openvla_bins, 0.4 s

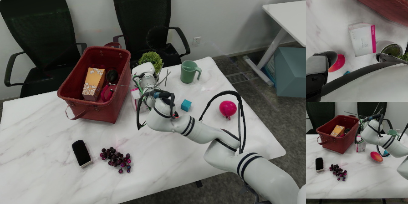R -34 -54 780, 0 47 88, -21 -86 46, 84, tips 7 35 159, 4 144 168, -5 87 92, -23 87 84, -42 90 82. Camera 764, -1 -59 -81

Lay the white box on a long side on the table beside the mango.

126 128 128 128 129 127 239 128 128 128 128 128 128 128 128 128 128 128 128 128 128 128
